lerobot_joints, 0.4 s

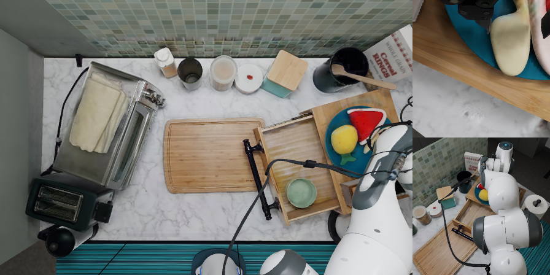R joints -33 35 -20 -83 14 127 -4, 523 -570 190, 15 -17 -97, 77 64 1, 54. Camera 496 34 1071, 4 1 -100, 0 -100 -1
{"j1.pos": -32.6, "j2.pos": 34.7, "j3.pos": -19.8, "j4.pos": -82.8, "j5.pos": 13.6, "j6.pos": 127.4, "j7.pos": -4.3, "grip.pos": 60}

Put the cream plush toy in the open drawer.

{"j1.pos": -33.3, "j2.pos": 38.5, "j3.pos": -18.9, "j4.pos": -82.5, "j5.pos": 14.5, "j6.pos": 132.3, "j7.pos": -4.8, "grip.pos": 60}
